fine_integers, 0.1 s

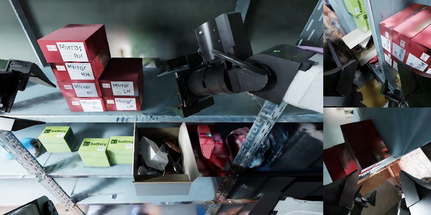R 271 -29 102, 74 39 -55, -48 -28 -83, 86. L 208 270 106, 62 -5 -78, 77 -16 62, 86. Camera -94 -2 338, 78 -2 -63, -2 -100 1
27100,-2926,10209,-19246,11236,-6311,8601,20805,27001,10603,19876,16699,6479,8592

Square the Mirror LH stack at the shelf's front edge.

25485,-4222,9572,-19433,11880,-6389,8650,20803,27000,10602,19881,16704,6468,8700
